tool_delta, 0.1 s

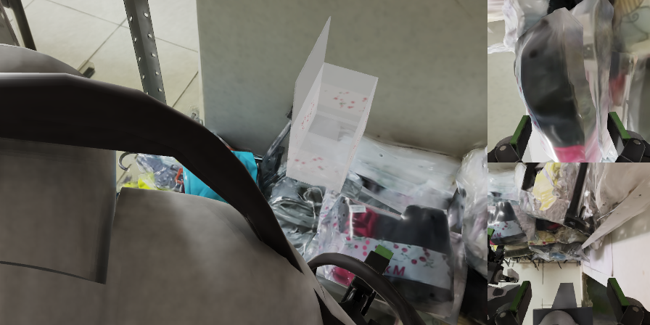R 372 450 159, 19 88 44, 92 0 -38, 91. L 186 744 373, 51 32 80, -19 95 -26, 90. Camera 1099, 0 79 61, 100 0 0

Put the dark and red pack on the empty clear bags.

L495479491506498498501
